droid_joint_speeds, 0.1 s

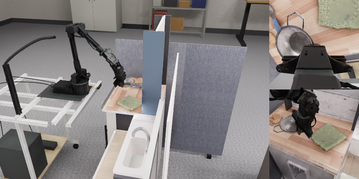R joints -8 -5 44 28 51 -4, 235 17 66, 11 32 -94, -37 -86 -34, 5. Camera 567 -1086 660, -20 86 -48, 97 23 0

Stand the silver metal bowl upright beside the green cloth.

[0.01, -0.03, 0.04, 0.01, -0.01, 0.02, 1.00]
